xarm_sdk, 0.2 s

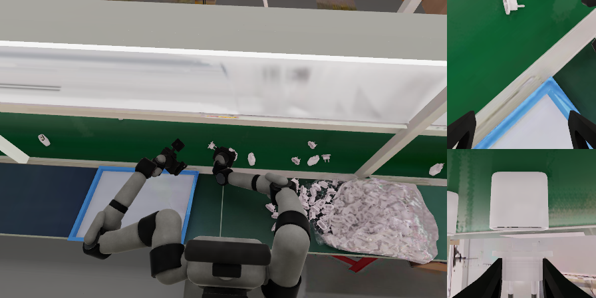R 553 6 79, 71 -36 -60, 46 89 1, 31. L 450 235 151, 46 -41 -79, -66 -75 0, 74. Camera -83 1 1221, 49 3 -87, 6 -100 0
right.set_servo_cartesian([553.0, 6.3, 78.8, 179.5, 53.2, 152.4])
right.set_gripper_position(290)
left.set_servo_cartesian([450.2, 235.3, 150.6, 179.7, -37.9, -41.2])
left.set_gripper_position(697)

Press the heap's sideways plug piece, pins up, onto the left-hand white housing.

right.set_servo_cartesian([553.0, 6.3, 78.9, 179.6, 53.4, 152.6])
right.set_gripper_position(229)
left.set_servo_cartesian([450.1, 235.5, 150.5, 179.7, -37.9, -41.2])
left.set_gripper_position(694)
